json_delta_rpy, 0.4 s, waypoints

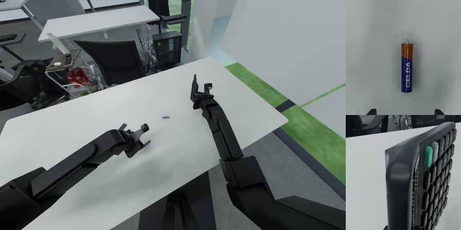R 597 -93 130, 91 33 -25, 32 -94 -9, 15. L 331 196 56, 18 -19 -97, -75 -66 -1, 38. Base. Camera 218 23 545, 50 2 -87, 1 -100 -1

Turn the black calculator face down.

{"right": {"position": {"x": -15.3, "y": 2.6, "z": 5.5}, "rotation": {"roll": 27.7, "pitch": 8.6, "yaw": 5.2}, "grip": 0.00}, "left": {"position": {"x": -0.1, "y": -0.2, "z": 0.3}, "rotation": {"roll": -0.1, "pitch": -0.1, "yaw": -0.1}, "grip": 0.37}}
